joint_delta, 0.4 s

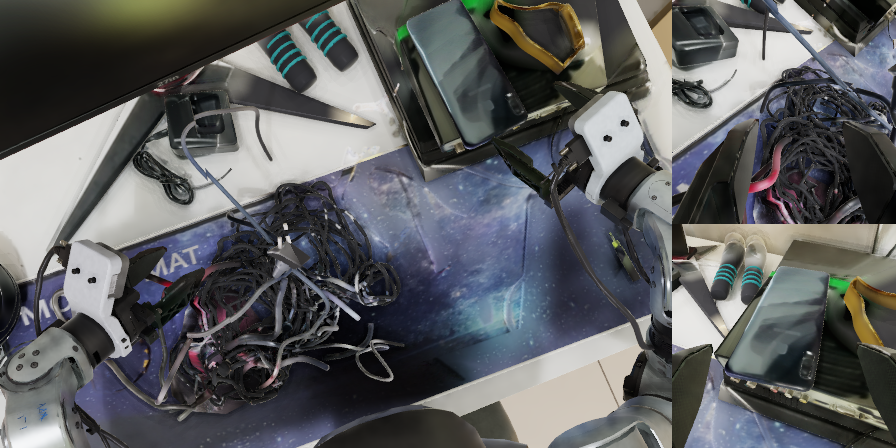R joints -16 -38 -36 -32 26 65 44, 309 -241 169, 84 36 -40, 38 -92 -1, 81. L joints -30 50 17 -20 -37 76 -55, 284 145 132, 43 -75 -50, -69 -63 35, 48. Camera 158 17 843, 16 -5 -99, -32 -95 0

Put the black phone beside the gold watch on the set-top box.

R500499497500502497502501 L616548648449491438422501
